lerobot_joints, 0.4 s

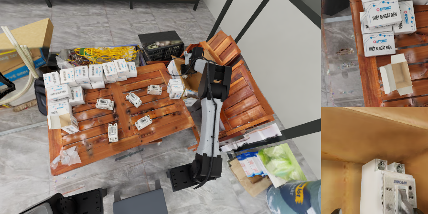R joints -19 162 124 -18 -5 -16, 607 -424 -106, 55 -11 -82, -5 -99 10, 45. L joints 14 77 99 -84 7 12, 276 277 306, 48 -1 -87, 0 -100 1, 98. Camera 47 -5 583, 40 -24 -88, -24 -96 15
{"right_j1.pos": -18.8, "right_j2.pos": 161.6, "right_j3.pos": 124.0, "right_j4.pos": -18.1, "right_j5.pos": -4.6, "right_j6.pos": -16.1, "right_grip.pos": 46, "left_j1.pos": 13.8, "left_j2.pos": 77.0, "left_j3.pos": 98.7, "left_j4.pos": -83.6, "left_j5.pos": 6.8, "left_j6.pos": 11.9, "left_grip.pos": 100}

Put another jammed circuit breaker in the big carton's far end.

{"right_j1.pos": -18.4, "right_j2.pos": 145.6, "right_j3.pos": 111.9, "right_j4.pos": -23.4, "right_j5.pos": -3.7, "right_j6.pos": -15.6, "right_grip.pos": 47, "left_j1.pos": 13.8, "left_j2.pos": 77.0, "left_j3.pos": 98.7, "left_j4.pos": -83.6, "left_j5.pos": 6.8, "left_j6.pos": 11.9, "left_grip.pos": 100}
